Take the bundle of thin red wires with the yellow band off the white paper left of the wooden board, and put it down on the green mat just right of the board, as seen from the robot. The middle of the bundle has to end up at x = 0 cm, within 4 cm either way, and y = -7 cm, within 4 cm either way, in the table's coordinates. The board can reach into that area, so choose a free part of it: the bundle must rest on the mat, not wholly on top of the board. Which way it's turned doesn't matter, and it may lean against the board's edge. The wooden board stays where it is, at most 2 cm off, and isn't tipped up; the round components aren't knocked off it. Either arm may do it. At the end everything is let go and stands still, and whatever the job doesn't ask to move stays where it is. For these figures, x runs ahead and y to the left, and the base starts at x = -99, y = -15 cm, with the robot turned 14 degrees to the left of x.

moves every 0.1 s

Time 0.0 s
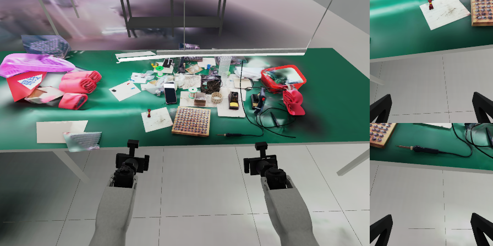C548 R584683360505564577599487504089e579650209 L445682362492561579599515499089e452650210 E500549

B505501493
R501503499 L498501500 B510502490
R501503498 L498501499 B515503487
R500502499 L498501499 B518505484
R500502499 L498501500 B519506484
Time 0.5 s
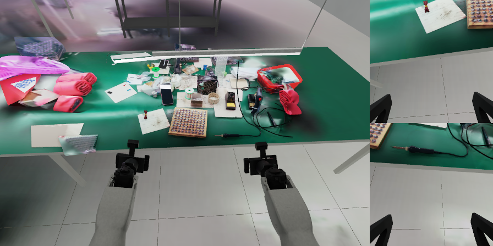C548 R584683360505564577599487504089e579650209 L445682362492561579599515499089e452650210 E500549

L498501500 B519507484
B519508484
B519508484
B519508484
B519508484
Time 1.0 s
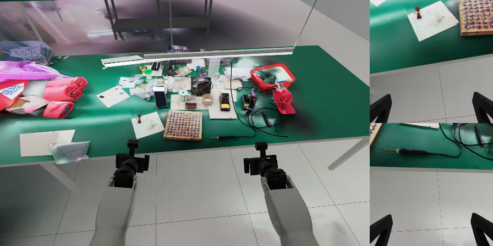C548 R584683360505564577599487504089e580650209 L445682362492561579599515499089e452650210 E500549

B519508484
B519508484
B519508484
B519508484
B519508484
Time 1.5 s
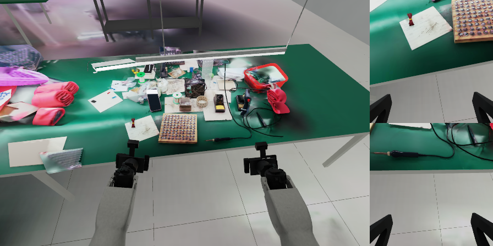C548 R584683360505564577599487504089e580650209 L445682362492561579599515499089e453650210 E500549

B519508484
B519508484
B519508484
B518508484
B518508484
